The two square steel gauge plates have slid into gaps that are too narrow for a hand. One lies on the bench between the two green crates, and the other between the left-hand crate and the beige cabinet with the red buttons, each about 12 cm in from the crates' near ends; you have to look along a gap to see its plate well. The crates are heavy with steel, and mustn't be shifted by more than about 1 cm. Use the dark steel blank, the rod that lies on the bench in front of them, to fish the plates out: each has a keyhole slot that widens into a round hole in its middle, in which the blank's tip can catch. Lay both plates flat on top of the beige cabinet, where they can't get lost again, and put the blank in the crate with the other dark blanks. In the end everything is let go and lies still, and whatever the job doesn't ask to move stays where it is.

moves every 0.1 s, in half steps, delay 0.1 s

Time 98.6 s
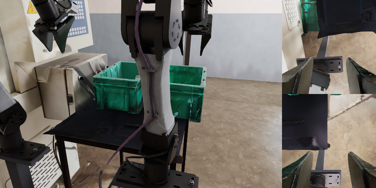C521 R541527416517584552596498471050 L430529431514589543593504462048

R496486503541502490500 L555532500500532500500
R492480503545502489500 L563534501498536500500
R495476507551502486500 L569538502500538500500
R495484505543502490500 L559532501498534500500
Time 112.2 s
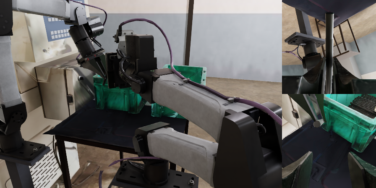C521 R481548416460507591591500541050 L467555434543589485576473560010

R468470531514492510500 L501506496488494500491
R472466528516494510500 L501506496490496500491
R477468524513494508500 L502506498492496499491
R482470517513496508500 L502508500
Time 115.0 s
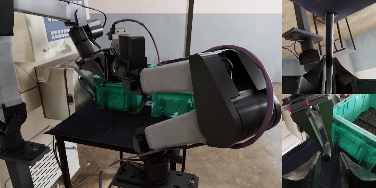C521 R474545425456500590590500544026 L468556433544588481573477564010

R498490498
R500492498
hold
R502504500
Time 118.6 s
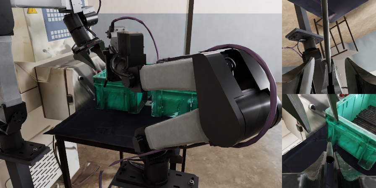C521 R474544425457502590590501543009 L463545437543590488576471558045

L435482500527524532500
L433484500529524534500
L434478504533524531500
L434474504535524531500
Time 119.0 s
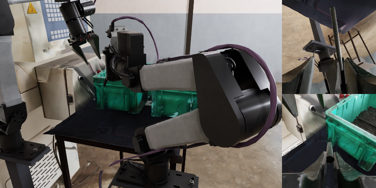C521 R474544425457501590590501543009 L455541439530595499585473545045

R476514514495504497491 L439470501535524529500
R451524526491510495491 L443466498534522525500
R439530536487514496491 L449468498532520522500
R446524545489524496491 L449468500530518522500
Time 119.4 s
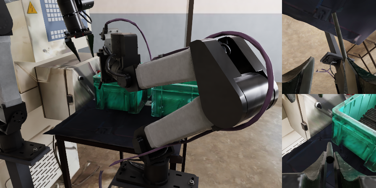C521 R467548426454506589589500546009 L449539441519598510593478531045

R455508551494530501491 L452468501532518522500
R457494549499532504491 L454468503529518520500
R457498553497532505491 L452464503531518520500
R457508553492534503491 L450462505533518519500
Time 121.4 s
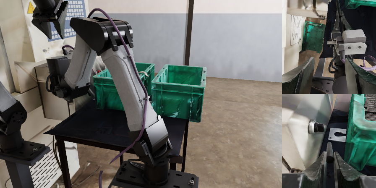C521 R439568463512504599599503488009 L426519443511578562598502480045

R523516507497512490491 L498468512521512491500
R523522505494510489491 L500468510521512491500
R523526505494510487491 L500468510523512491500
R523526505494510487491 L503468508523512491500
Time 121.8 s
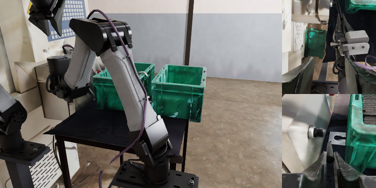C521 R439567463514502599599504486009 L424516444515574566597502476045

R519524503494508489491 L503472510519508491500
R512518502495506493491 L508476511515506492500
R506510499495504497491 L508482511513504490500
R502506500 L508482511511502490500
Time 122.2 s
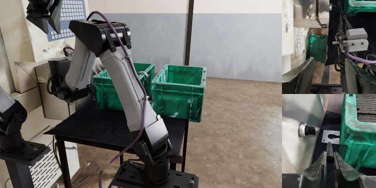C521 R442569464518503598598500482009 L424514444518571568596503472045

R502508498 L508484511511500490500
R502508498 L509482509511500490500
R500506498 L507484507509500493500
L505488505507500495500
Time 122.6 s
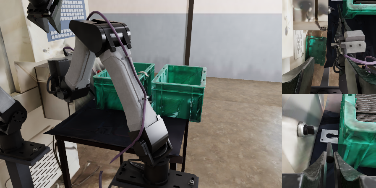C521 R442570464519504598598498481009 L424513444519569570596502472045

L503494504
hold
hold
hold
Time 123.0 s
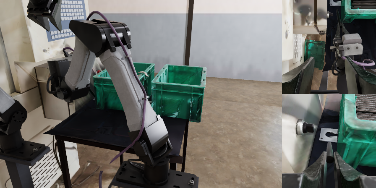C521 R442570464519505598598498481009 L425512445521567572596501471045

hold
R503500520
R506504538
R506504538
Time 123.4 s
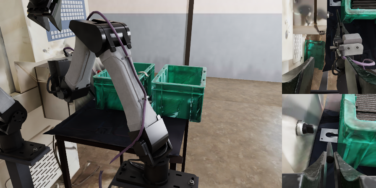C521 R443570465520504598598499480009 L425512445521566572596501471045

R504514538
R497518531495492497491
R491516532495490497491
R490514526496492499491
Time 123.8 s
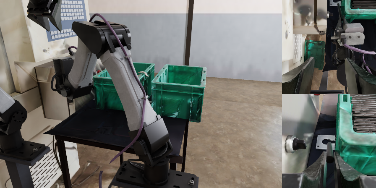C521 R445570470522504597597499478009 L425512445521566572596501471045

R489514522498492498491
R491518518498492498491
R493520519498492498491
R493518521498494498491
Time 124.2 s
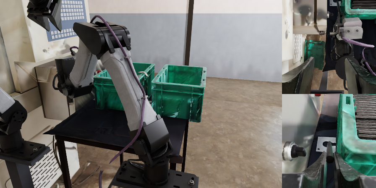C521 R446572473522505597598499478009 L425512445521566572596501471045

R493514521500494500491
R490512516500492500491
R489510510500492500491
R489506508500492500491
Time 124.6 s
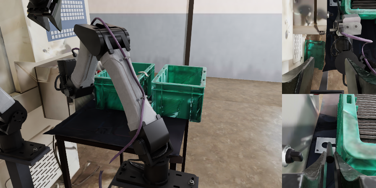C521 R446573475522506597598498478009 L425512445521566572596501471045

R489504506500494500491
R491504505500494500491
R491504505
R493504505
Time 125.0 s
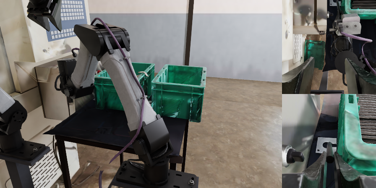C521 R446574476521506598598498479009 L425512445521566572596501471045

R495502505
R496498503
R498496500
hold
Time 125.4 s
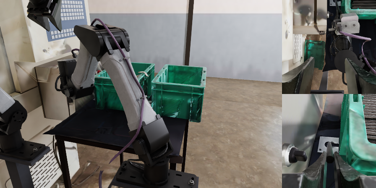C521 R445575476519507598598498481009 L425512445521566572596501471045

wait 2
R500502502
R500508502
R501514504
R501518504
R501516506
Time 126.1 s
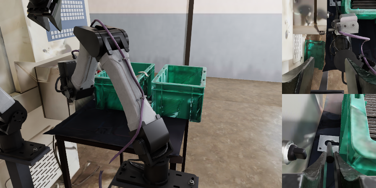C521 R445576476519507598598497481009 L425512445521567572596501471045

R501512506
R501514506
R501518504
R500522502
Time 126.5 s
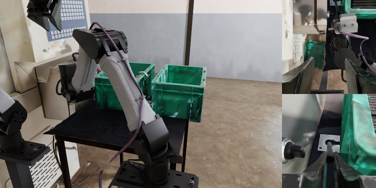C521 R445578477519506598598499481009 L425512445521567572596501471045

R502522500
R502520500
R502516498
R502516498
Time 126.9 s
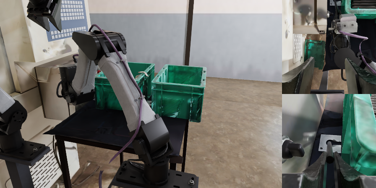C521 R445579478519505598598500481009 L425512445521567572596501471045

R504516497
R504516497
R502516498
R504516497
R504514497
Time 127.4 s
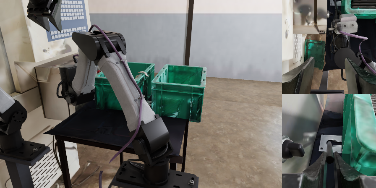C521 R445580478519505598598501481009 L425512445521567572596501471045

R504514497
R504514497
R500500500500500500491
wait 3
R503502495500500498491
R505506491497498494491
R506506487
R506506483495498497491
R507506477495496497491
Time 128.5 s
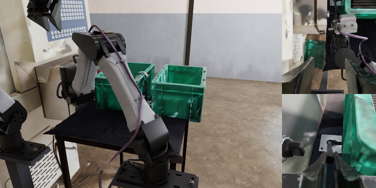C521 R445580478519505598598501481009 L425512445521567572596501471045

R504506473493496497491
R503506469491496497491
R499498468493496497491
R499488466494496499491
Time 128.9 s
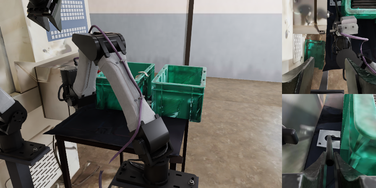C521 R446583476517506598599499483010 L425512445521567572596501471045

R498482462494496501491
R496474460494496503491
R492468459495494505491
R489466455495494507491
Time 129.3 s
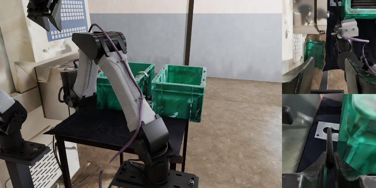C521 R446585473515510598599496485010 L425512445521567572596501471045

R489466453495494507491
R487468451495494507491
R487470451495492507491
R488470449495492507491
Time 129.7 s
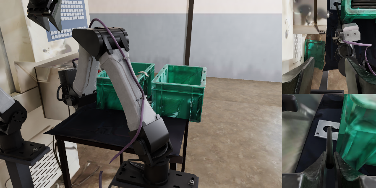C521 R445584468513513598599496488009 L425512445521567572596501471045

R488470447493492507491
R488472445493492507491
R488472445493492507491
R487474443493492507491
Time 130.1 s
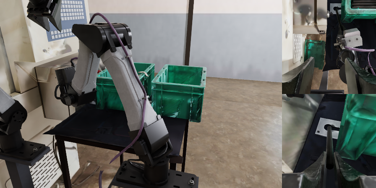C521 R444583463509517598600496492010 L425512445521567572596501471045

R487476441493490505491
R487476439491490505491
R487478439491490505491
R489478439491490505491
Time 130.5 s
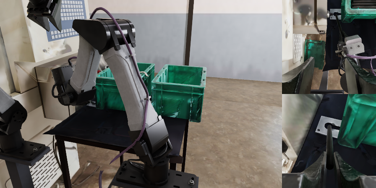C521 R443583456505522598600496496009 L425512445521567572596501471045

R489480439491490505491
R489480439491490505491
R489480439489490506491
R489482439489490506491
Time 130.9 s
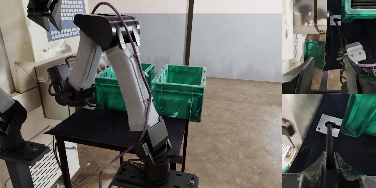C521 R441582450501526597600496500009 L425512445521567572596501471045

R489482439489490506491
R491484437491490505491
R491484437491490505491
R495486450493492505491
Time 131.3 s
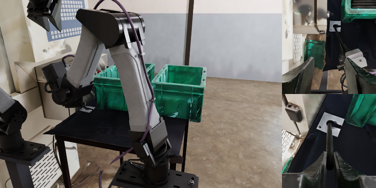C521 R439582443497531595600496505009 L425512445521567572596501471045

R495486454493494505491
R497486456493494505491
R495486452493492505491
R498486458495494505491
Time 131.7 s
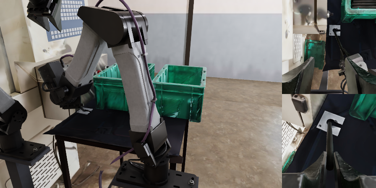C521 R438582439494534594600496508009 L425512445521567572596501471045

R498486462495494505491
R499484464495494505491
R496484460494494503491
R496484458494494503491
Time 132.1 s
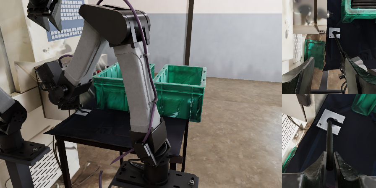C521 R438582436492536593599496510009 L425512445521567572596501471045

R496484462495494505491
R500482470497496505491
R500482476497498507491
R501482478499498506491
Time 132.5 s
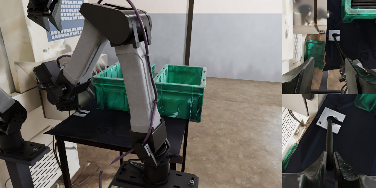C521 R437582434491538592599496511009 L425512445521567572596501471045

R501480478499498506491
R501480478
R502480484
R501484494
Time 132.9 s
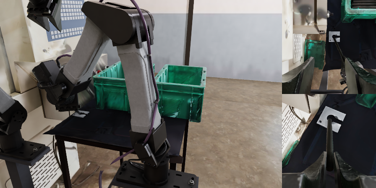C521 R437582432489540591599497513009 L425512445521567572596501471045

R502486502505502503491
R501490504
R501490504
R499488506
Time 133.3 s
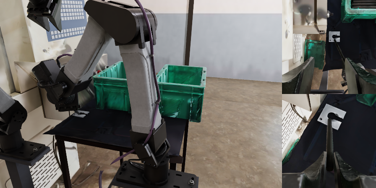C521 R437581431489540591599497513009 L425512445521567572596501471045

R499488506
R499490506
R499490506
R499492504
R501494504
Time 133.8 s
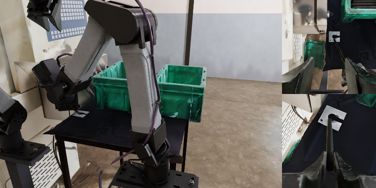C521 R437580431489539591599498513009 L425512445521567572596501471045

R500496502
hold
hold
hold
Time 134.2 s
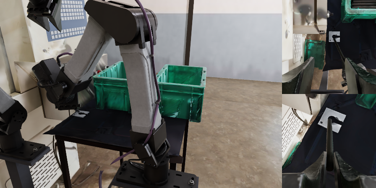C521 R437580431489538592599499512009 L425512445521567572596501471045

hold
R501496508492500499491
R501492518486500498491
R500488526477500497491
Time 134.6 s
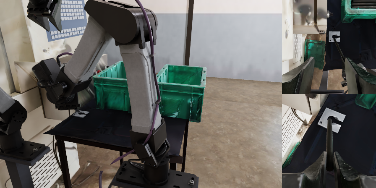C521 R437580431489539592599498513009 L425512445521567572596501471045

R497484533474500500491
R497492523478498501491
R500504512476498500491
R501510508475496498491
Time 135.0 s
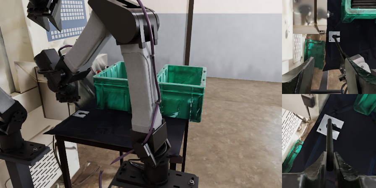C521 R437576436490544589599498512009 L425512445521567572596501471045

R498504510478498501491
R498510510484500502491
R497522507486500502491
R497522505488500502491
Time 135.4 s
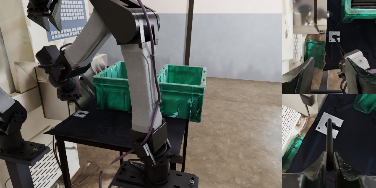C521 R437576437490549587599497513009 L425512445521567572596501471045

R497526507488500502491
R497532509488500502491
R497532509490500501491
R497530507490500501491
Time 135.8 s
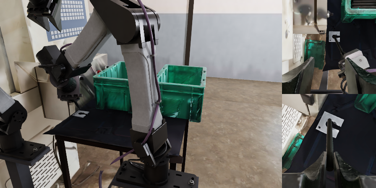C521 R437576437490550586599498513009 L425512445521567572596501471045

R495530507490500500491
R495530507490500500491
R497530507490500500491
R495530507490500500491
R495524505492500501491
R494510503
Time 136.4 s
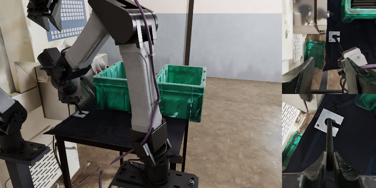C521 R438579437490552585599497513009 L425512445521567572596501471045

R494498503
hold
hold
hold
